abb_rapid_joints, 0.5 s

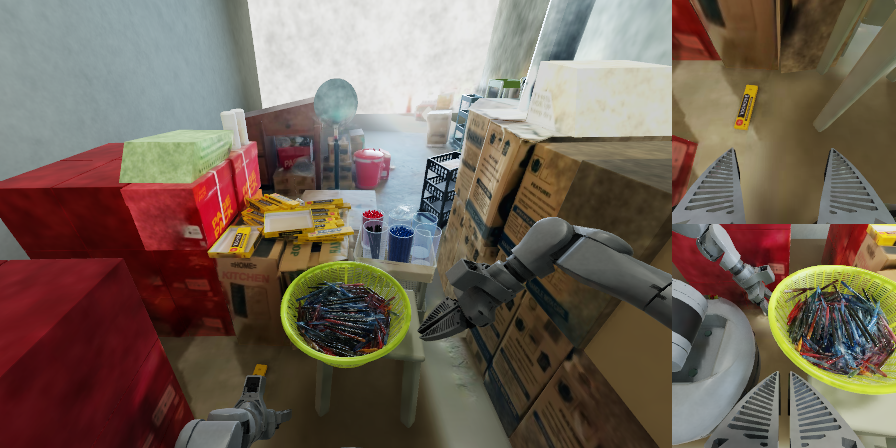R joints -24 -62 -30 -98 14 -18 77, 465 -180 112, 1 61 -79, 100 -1 0, 11. L joints 68 0 0 -102 1 54 0, 427 231 -184, 50 0 -87, 0 -100 0, 119. Base. Camera 39 26 669, 86 1 -51, 0 -100 -1
T_ROB_R: MoveAbsJ [-24.5,-61.6,-30.3,-98.3,14.1,-18.5,77.4], vmax, fine, tool0;
T_ROB_R: g_MoveTo 10.5;
T_ROB_L: MoveAbsJ [67.8,-0.2,-0.3,-101.7,0.6,53.7,-0.3], vmax, fine, tool0;
T_ROB_L: g_MoveTo 118.5;
Set_base [0.0,0.0,0.0];

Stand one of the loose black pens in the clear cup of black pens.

T_ROB_R: g_MoveTo 9.5;
Set_base [24.4,5.2,0.0];
